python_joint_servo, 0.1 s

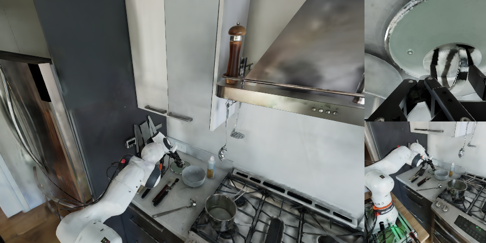R joints 16 70 24 -50 -64 120 95, 793 284 42, 42 -36 -83, 64 76 -1, 48. Camera -64 -490 988, 67 60 -44, 66 -75 0
arm.servo_j([0.271, 1.227, 0.417, -0.874, -1.119, 2.095, 1.650])
arm.gripper.move(0.048)

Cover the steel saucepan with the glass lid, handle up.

arm.servo_j([0.269, 1.221, 0.419, -0.873, -1.115, 2.086, 1.649])
